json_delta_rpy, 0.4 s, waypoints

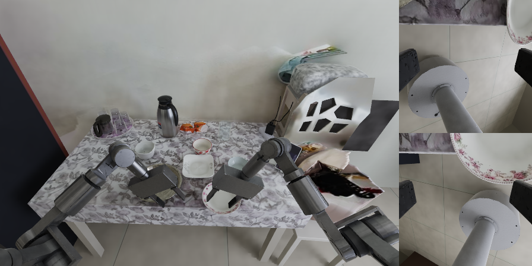R 497 -82 117, 1 44 -90, 0 -90 -44, 94. L 511 111 100, -3 -50 -87, 1 -87 50, 94. Base. Camera 56 1 798, 80 0 -61, 0 -100 0

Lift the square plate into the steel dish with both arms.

{"right": {"position": {"x": 0.2, "y": 0.0, "z": 0.1}}, "left": {"position": {"x": 0.1, "y": 0.1, "z": 0.0}}, "base": {"forward": 20.5, "left": -0.1, "turn_left": 0.0}}
